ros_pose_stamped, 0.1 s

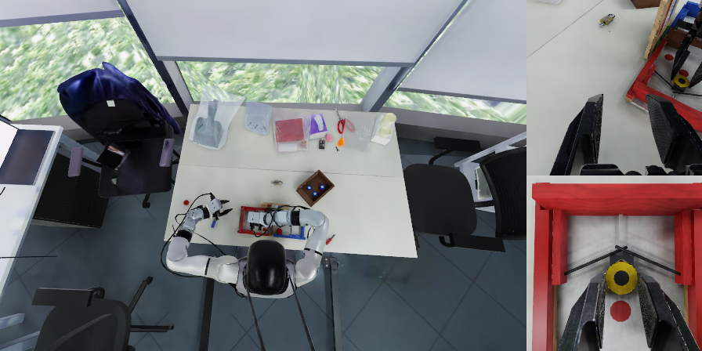R 210 59 20, 3 55 -84, 100 -4 0, 25. L 265 184 93, 41 -79 -46, -88 -47 2, 37. Camera 70 26 1122, 32 0 -95, 5 -100 1
right_pose: {position: {x: 0.2101, y: 0.0588, z: 0.0196}, orientation: {x: -0.691, y: -0.663, z: -0.208, w: 0.197}}
right_gripper: {position: 0.0251}
left_pose: {position: {x: 0.2650, y: 0.1835, z: 0.0933}, orientation: {x: 0.737, y: -0.434, z: 0.440, w: 0.274}}
left_gripper: {position: 0.0369}

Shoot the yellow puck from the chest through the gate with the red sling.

right_pose: {position: {x: 0.2087, y: 0.0685, z: 0.0206}, orientation: {x: -0.690, y: -0.663, z: -0.209, w: 0.202}}
right_gripper: {position: 0.0000}
left_pose: {position: {x: 0.2649, y: 0.1835, z: 0.0933}, orientation: {x: 0.737, y: -0.434, z: 0.440, w: 0.273}}
left_gripper: {position: 0.0363}
